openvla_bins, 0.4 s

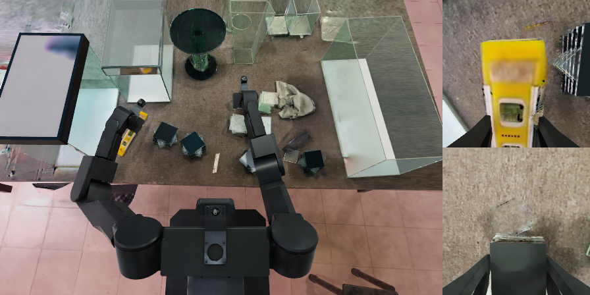R 94 -218 1236, -13 -3 99, 99 -3 12, 50. L -391 -101 1166, -4 15 99, 88 48 -3, 39. Camera 1179, 1 -33 -94

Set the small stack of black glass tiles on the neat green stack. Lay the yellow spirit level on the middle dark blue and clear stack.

129 129 123 128 128 128 98 130 128 121 133 127 119 66
